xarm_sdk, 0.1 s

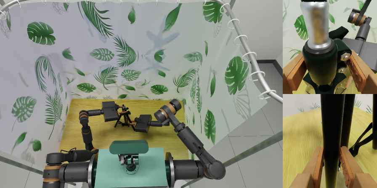R 394 18 118, 24 89 -38, 94 -31 -14, 17. L 429 67 270, 25 -93 -27, -97 -26 -1, 38. Camera -158 -48 1303, 57 -1 -82, -2 -100 0
right.set_servo_cartesian([394.5, 18.4, 117.9, -160.1, -66.2, 53.6])
right.set_gripper_position(196)
left.set_servo_cartesian([428.7, 66.9, 270.1, -177.8, -74.5, -77.2])
left.set_gripper_position(451)

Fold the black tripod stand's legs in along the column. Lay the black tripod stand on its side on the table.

right.set_servo_cartesian([404.7, 30.5, 124.3, -170.4, -69.5, 64.1])
right.set_gripper_position(128)
left.set_servo_cartesian([428.3, 65.8, 272.2, -177.9, -74.8, -77.1])
left.set_gripper_position(0)
